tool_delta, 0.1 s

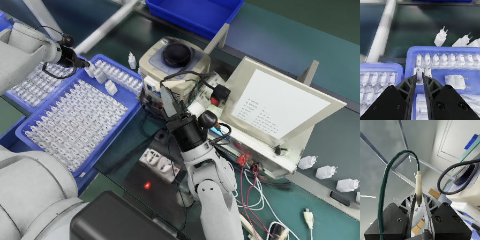R -41 383 271, -46 -38 80, 28 80 54, 14. L -406 653 572, 25 86 44, 86 0 -51, 14. Camera 763, 0 91 42, 100 0 0

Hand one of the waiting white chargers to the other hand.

R500500500500500500486 L505501489499500500486
